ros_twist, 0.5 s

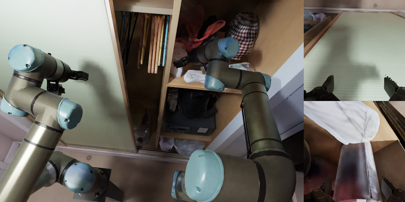R 579 -90 872, 46 47 -75, -72 70 0, 88. L 365 366 931, 48 0 -88, -2 100 0, 88. Camera -97 2 1578, 51 3 -86, 10 -99 2

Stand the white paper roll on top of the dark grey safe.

right_twist: {linear: {x: 0.002, y: 0.002, z: -0.004}, angular: {x: 0.00, y: 0.00, z: 0.00}}
right_gripper: {position: 0.046}
left_twist: {linear: {x: 0.000, y: 0.000, z: 0.000}, angular: {x: 0.00, y: 0.00, z: 0.00}}
left_gripper: {position: 0.088}
